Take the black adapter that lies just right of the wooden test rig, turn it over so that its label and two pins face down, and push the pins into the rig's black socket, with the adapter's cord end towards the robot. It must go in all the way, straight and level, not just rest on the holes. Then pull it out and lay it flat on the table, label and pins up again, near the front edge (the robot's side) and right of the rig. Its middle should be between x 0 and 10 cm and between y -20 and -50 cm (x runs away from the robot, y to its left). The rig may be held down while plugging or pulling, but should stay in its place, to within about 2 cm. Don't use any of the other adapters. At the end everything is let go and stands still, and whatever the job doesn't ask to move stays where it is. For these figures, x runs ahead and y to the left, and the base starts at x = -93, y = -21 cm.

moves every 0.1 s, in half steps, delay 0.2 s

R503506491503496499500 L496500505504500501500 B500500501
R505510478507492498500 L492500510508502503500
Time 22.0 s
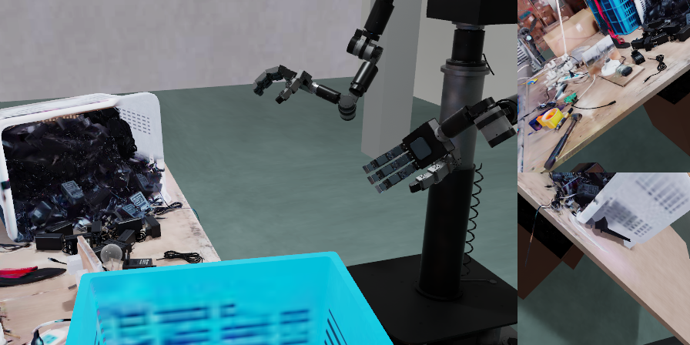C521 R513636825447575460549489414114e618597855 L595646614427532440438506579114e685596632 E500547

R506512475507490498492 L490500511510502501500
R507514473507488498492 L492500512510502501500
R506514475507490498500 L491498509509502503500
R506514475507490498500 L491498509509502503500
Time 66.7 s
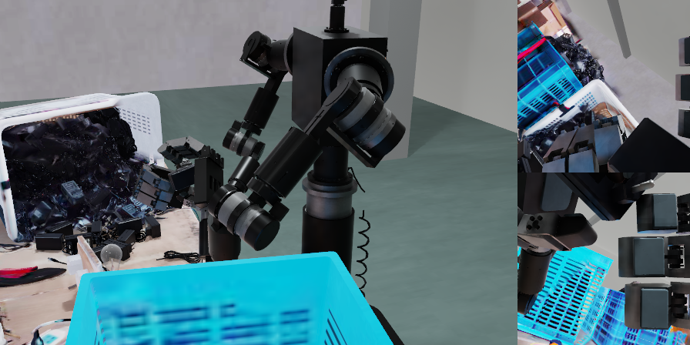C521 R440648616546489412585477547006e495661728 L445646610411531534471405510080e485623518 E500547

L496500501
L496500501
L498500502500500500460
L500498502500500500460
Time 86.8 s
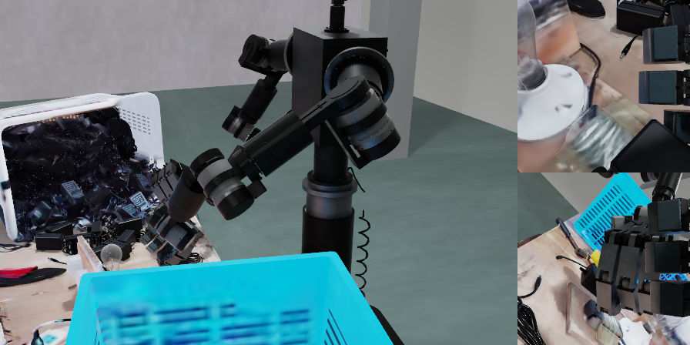C521 R448678669543540419588502548040e491660772 L430707616441575469453500588034e476607529 E500547

R497480512 L500486500
R498476510498500498500 L500480500
R498474510497500495500 L500478498502498500500
R496474509 L500478498
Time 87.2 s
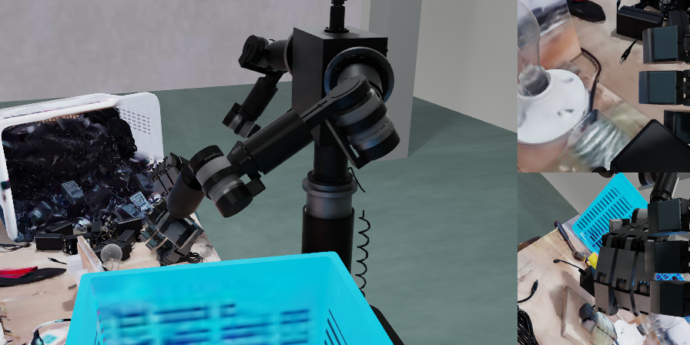C521 R447673671543540419588502548040e491658778 L430704616441575469453500588034e475605528 E500547

R496484507 L498486500
R497490497497500495500 L500484500504500501500
R497490487495500493500 L502476498508500502500
R497490487495502495500 L502472498508498502500
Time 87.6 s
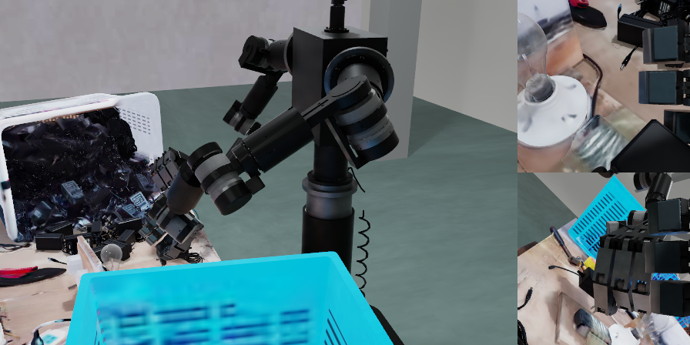C521 R447669673544538418588501548040e491657781 L430700615441575469453499588034e475603525 E500547

R497488487495502495500 L504472499508498502500
R498492491 L502482498
R498494489495500495500 L503484497510498502500
R495490485493500492500 L505476497517498506500
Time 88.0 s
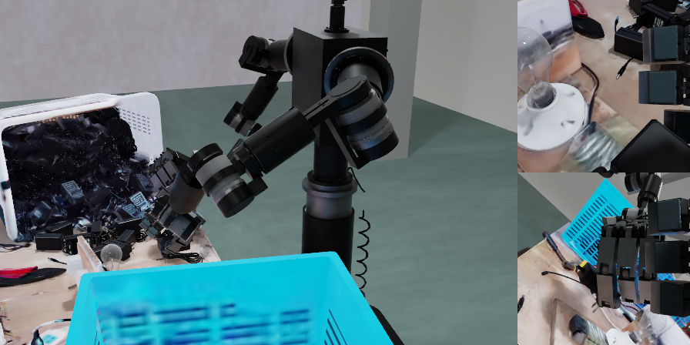C521 R446667671545533417588499547040e492658779 L431695615440576473452493588034e476602520 E500547

R495488483495500493500 L507474495520496504500
R497490485495500495500 L507478495518496504500
R495490485495500495500 L507478497516496503500e506498481
R495488483493500492500 L509476498518496504500e505492485
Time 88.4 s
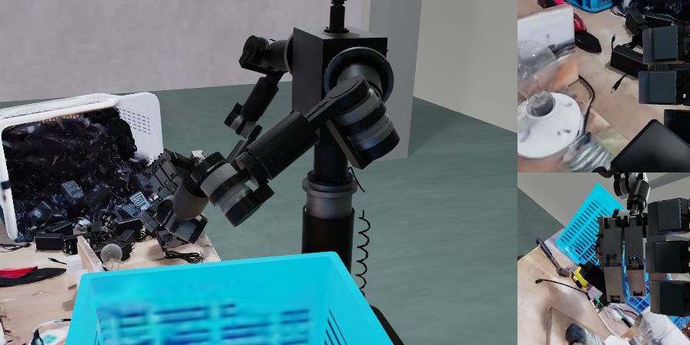C521 R445666668546528416588496547040e493659777 L432690615437576481451481585034e478605513 E500547

R495488483493502492500 L509474496520498504500
R495490483495502495500 L507478495516498503500
R495490483495500495500 L507478497516496503500
R495490483493500492500 L507474497520496504500
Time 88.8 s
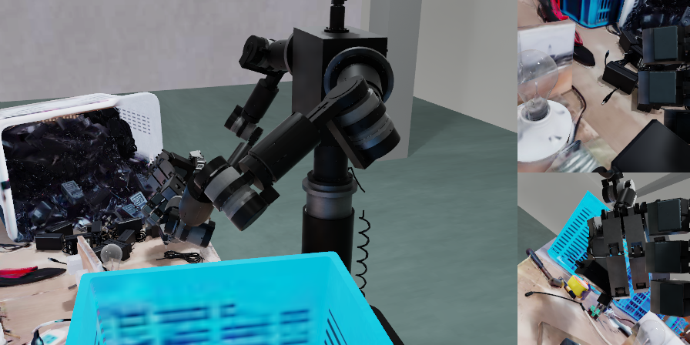C521 R444663664547522414588494547040e493660773 L433685615435575490451468581034e480605509 E500547

R495490483493500492500 L509476496520498504500e501494494
R497490485495500495500 L507478497516498503500e496488501
R495488485495500495500 L505474497516496503500
R495488483495500493500 L507472497519496506500
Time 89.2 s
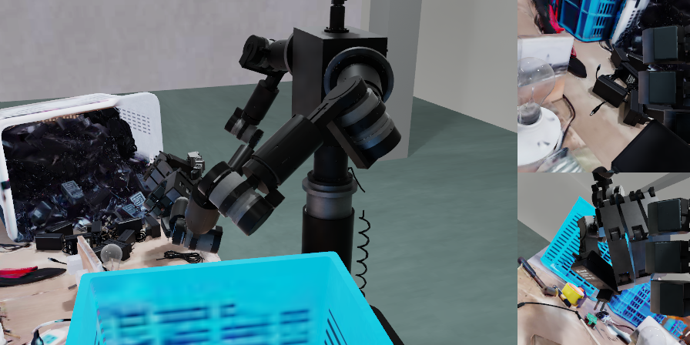C521 R443662660548516414588492547040e494661769 L435680614432574499451456575034e482607506 E500547

R495490483493502492500 L509476498520498504500
R495492485495502493500 L509478498518498504500e499500504
R497490483495500493500 L507476497517496506500e496498507
R495488485493500492500 L505474497518496504500
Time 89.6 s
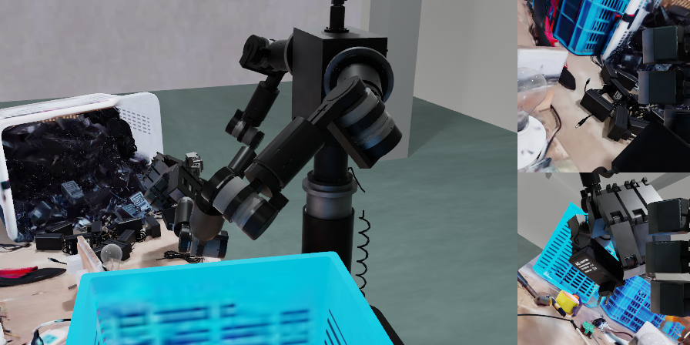C521 R442660657548510413588489547040e495662766 L436674614430571507451444567034e484609504 E500547

R495488483493500494500 L507474497518498504500
R497490485495500495500 L508478500517498506500
R497490483495500493500 L508476500517498506500
R495490483493500492500 L509476498518498504500e500508510
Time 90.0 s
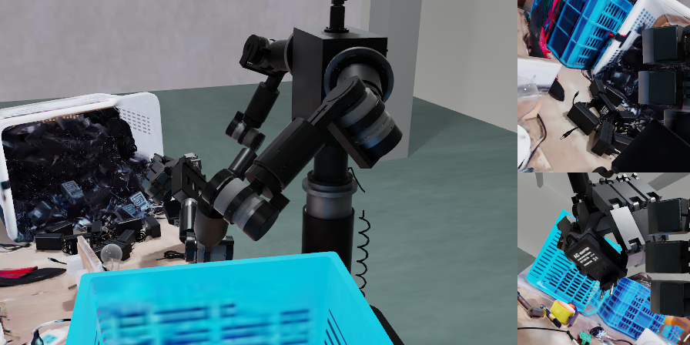C521 R441658654548504412587487547040e495663762 L438668614427566515452434557034e484611505 E500547

R495488483493500492500 L507474497520496504500e497508514
R495488485495502495500 L506476499518498504500
R495490485495502495500 L506476499517498506500
R495488483493500492500 L509474498517498506500
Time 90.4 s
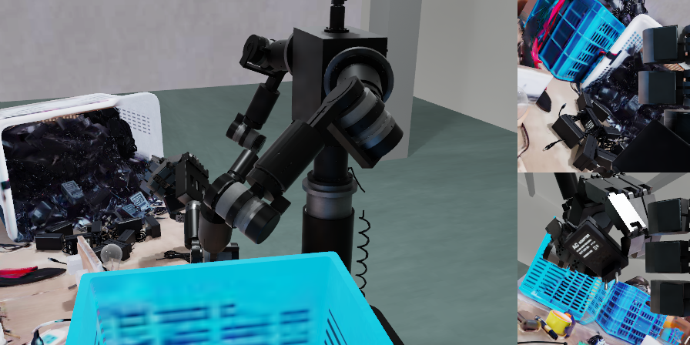C521 R440656650548498412587484548040e496663758 L439663613424561522454425547034e485614506 E500547

R495488483493500492500 L511474498518498504500
R495490485495500495500 L506476499518498504500
R497490485495500495500 L506478499516498503500e496508520
R499492487497500495500 L506480499513498505500e494504519
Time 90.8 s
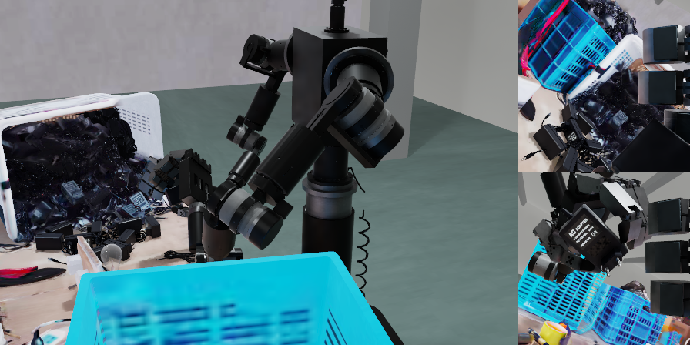C521 R439654647547492412586482548040e497664754 L440657613421555528456418536034e486618508 E500547

R499492487497500495500 L504482499513498505500
R498492489 L504482499512498502500
R498494489496500497500 L506486499510498502500
R498494491 L504486499509498504500
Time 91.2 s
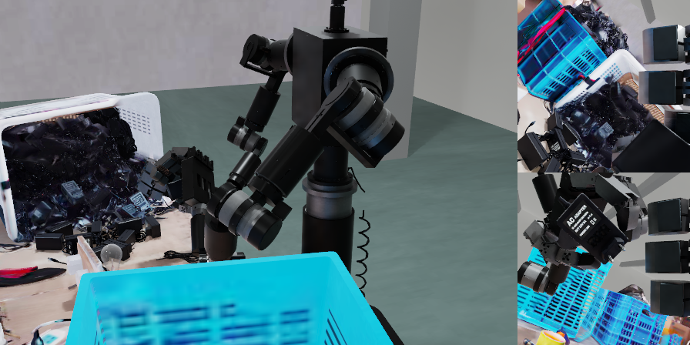C521 R439652644547488413585481548040e498664751 L441653612419549532458413526034e486620511 E500547

R499496494 L504492501506500501500
R501496494498500498500 L502492500504500501500
R504494493 L502490500506500501500e495498515
R504496491 L502492500508500502500e494500517
